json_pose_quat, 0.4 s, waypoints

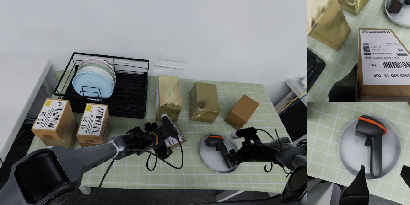R 232 -425 102, 33 7 -94, 18 -98 -1, 70. L 310 -140 104, 35 -48 -80, -91 -38 -16, 79. Camera 0 4 765, 60 -16 -79, -12 -99 11
{"right": {"position": [0.232, -0.425, 0.102], "rotation": [0.019, -0.982, -0.086, -0.168], "gripper": 0.070}, "left": {"position": [0.310, -0.140, 0.104], "rotation": [0.104, 0.778, -0.545, 0.296], "gripper": 0.079}}

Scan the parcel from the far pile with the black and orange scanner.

{"right": {"position": [0.259, -0.422, 0.030], "rotation": [0.021, -0.981, -0.095, -0.168]}, "left": {"position": [0.310, -0.139, 0.104], "rotation": [0.103, 0.778, -0.544, 0.295], "gripper": 0.039}}
